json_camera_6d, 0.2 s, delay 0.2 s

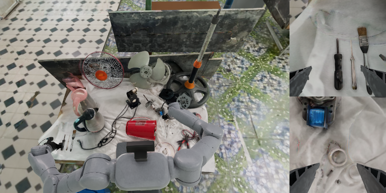R 207 188 1358, -1 38 93, 98 -19 9, 57. L -676 368 1249, -6 1 100, 100 -1 6, 78. Camera 1329, -2 -52 -85
{"right": {"position": [0.207, 0.188, 1.358], "rotation": [-0.211, -0.907, 0.364, 0.977, -0.191, 0.090], "gripper": 0.057}, "left": {"position": [-0.676, 0.368, 1.249], "rotation": [-0.008, -1.000, 0.008, 0.998, -0.008, 0.060], "gripper": 0.078}}

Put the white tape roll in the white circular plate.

{"right": {"position": [0.207, 0.192, 1.366], "rotation": [-0.211, -0.907, 0.365, 0.977, -0.192, 0.090], "gripper": 0.058}, "left": {"position": [-0.676, 0.368, 1.249], "rotation": [-0.008, -1.000, 0.008, 0.998, -0.007, 0.059], "gripper": 0.078}}
